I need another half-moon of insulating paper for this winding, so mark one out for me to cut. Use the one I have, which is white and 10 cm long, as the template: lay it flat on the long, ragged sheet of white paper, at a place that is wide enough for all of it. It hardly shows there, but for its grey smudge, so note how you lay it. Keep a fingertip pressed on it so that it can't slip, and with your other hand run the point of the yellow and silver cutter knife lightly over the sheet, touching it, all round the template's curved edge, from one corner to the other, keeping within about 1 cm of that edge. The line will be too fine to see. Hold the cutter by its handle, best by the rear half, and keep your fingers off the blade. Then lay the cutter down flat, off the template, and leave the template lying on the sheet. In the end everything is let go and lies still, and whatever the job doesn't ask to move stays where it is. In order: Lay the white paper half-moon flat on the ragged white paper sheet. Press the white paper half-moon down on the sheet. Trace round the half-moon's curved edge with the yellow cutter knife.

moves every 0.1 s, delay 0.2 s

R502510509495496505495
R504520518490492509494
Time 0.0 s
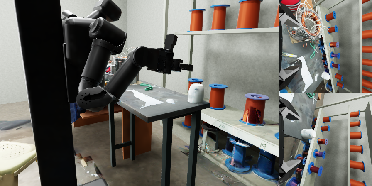C516 R557544500566527570573497432107e455569441 L437512650583555513516499401107e342521605

R505521523488490509489
R505522524487490509492
R505522524487490509490e559483486
R506521524487490508493e558480490
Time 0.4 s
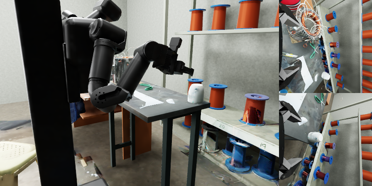C516 R558553506555544571580498440098e469566436 L437512650583555513516499401107e342521605

R506522521486490508490
R504521524486490508493
R502521525485490507491
R502521524485490506494
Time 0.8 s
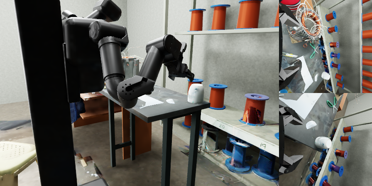C516 R559563515538564567588499452087e492559433 L437512650583555513516499401107e342521605

R502521522484490505492
R499522524484490505495
R498521525484490505494
R497521526484490504500
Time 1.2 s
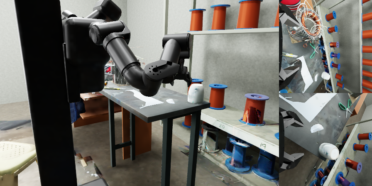C516 R558573525522580556594499465078e513546435 L437512650583555513516499401107e342521605

R495520527484491503495
R493519528485491503500
R497510519491494501500
R496511518490494500500
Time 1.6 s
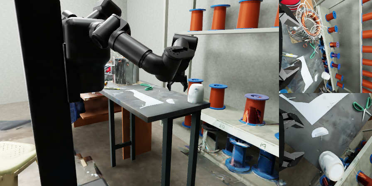C516 R555583536509592539597500478073e529533447 L437512650583555513516499401107e342521605

R493517522487492502500e519475543
R493512519490493501500
R497510517491494499495
R494514518490494501495
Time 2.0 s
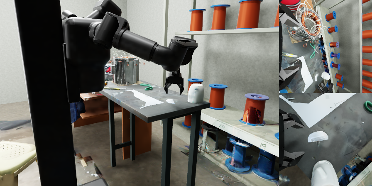C516 R552589544503597525599501487072e536526462 L437512650583555513516499401107e342521605

R492513519490493501500
R498506510494496499500
R499505508495497499500
R498507508494498500500e502483522
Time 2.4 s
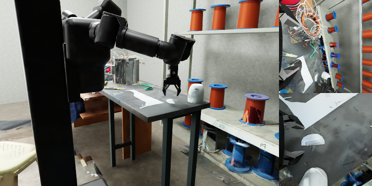C516 R550593550500599514600501495068e539522475 L437512650583555513516499401107e342521605

R496507510494497499500e502481524
R502504507495497498500
R500503506497498499500
R500503505498499499500
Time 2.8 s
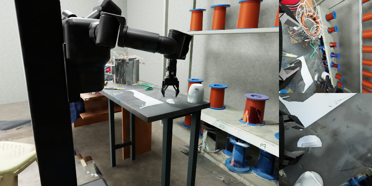C516 R548596553499600506600501499068e539516484 L437512650583555513516499401107e342521605

R499503504498499500500e500486512
R499503503497498500500e500482513
R503501502497498499500
R501502503498499499500
